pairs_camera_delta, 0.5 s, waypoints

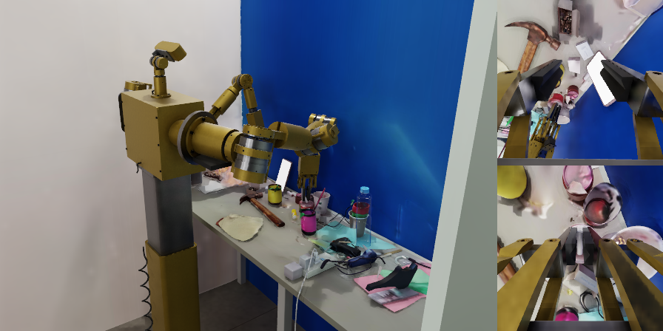R 256 142 2017, -2 86 50, 99 -4 10, 8. L 73 -41 2175, 23 95 22, 46 -30 84, 53. Camera 890, 0 -94 -34

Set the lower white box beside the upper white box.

R: position x=+0 y=+3 z=+1 rotation rx=-0.1 ry=+0.4 rz=+0.3 grip=+15 | L: position x=+2 y=-2 z=-1 rotation rx=+0.1 ry=+0.4 rz=-0.6 grip=+2
